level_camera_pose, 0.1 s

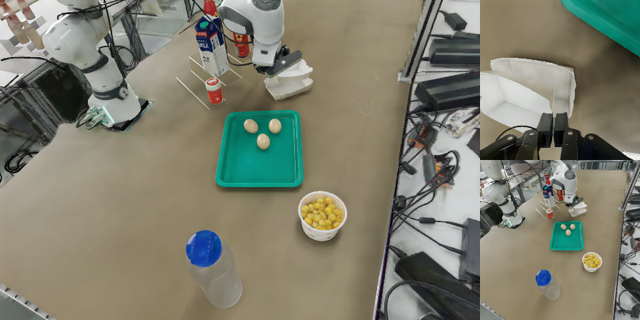R 47 617 938, 5 88 46, -88 26 -39, 2. Camera 728, -9 76 65, 99 12 0
R512654484505588546412526461002

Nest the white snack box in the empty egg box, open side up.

R512660485506588546411526462002
